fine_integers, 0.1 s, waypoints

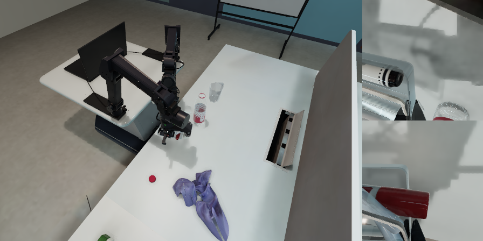R 366 -323 109, 1 1 -100, 31 -95 0, 2. L 303 -184 104, 28 -30 -91, -28 88 -38, 4. Camera 627 -660 792, -30 52 -80, 86 51 0
36641,-32251,10855,-30956,-4964,-236,240,30314,-18444,10415,-4870,28180,-5218,416

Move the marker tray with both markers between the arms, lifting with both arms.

36615,-32743,10666,-31146,-4909,-130,0,30275,-18562,10945,-5046,28085,-5427,26
